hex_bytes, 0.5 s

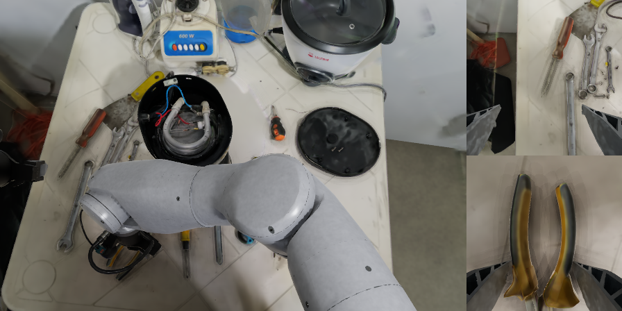R -208 887 153, -8 99 -12, -80 0 60, 57. L -413 759 278, 5 91 42, 99 0 -12, 82. Camera 909, 0 93 37, 100 0 0

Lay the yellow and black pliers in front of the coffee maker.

80280281A7F78077E4023800800800800800800010
